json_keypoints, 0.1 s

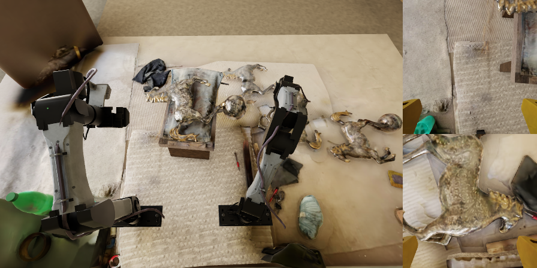R 417 -444 191, -3 -38 -92, -100 8 0, 94. L 275 259 453, 48 -1 -88, -2 -100 0, 94. Camera -92 -49 1026, 47 0 -88, -1 -100 -1
{"right": {"points": [421.3, -397.5, 301.3, 474.0, -448.1, 190.3, 360.3, -439.1, 190.9]}, "left": {"points": [217.5, 260.7, 558.3, 273.9, 202.5, 453.0, 275.8, 316.4, 452.7]}}

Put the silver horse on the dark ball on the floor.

{"right": {"points": [431.9, -412.8, 290.3, 482.7, -472.9, 183.3, 370.7, -452.1, 179.1]}}
